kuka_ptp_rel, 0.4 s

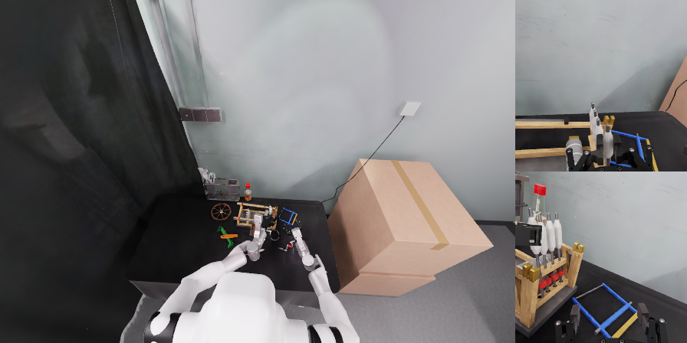R joints 11 33 -27 -80 16 -6 -2, 587 -223 86, 94 31 -12, 33 -90 30, 71. L joints -38 5 66 -66 -50 -12 33, 604 -88 137, 94 -32 -11, -28 -93 26, 12. Camera -54 -29 1213, 69 3 -73, 7 -100 3

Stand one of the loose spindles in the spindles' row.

L: PTP_REL {A1 0.06, A2 0.38, A3 0.22, A4 0.10, A5 -0.27, A6 -0.52, A7 -0.27}
L: GRIP(0.0)
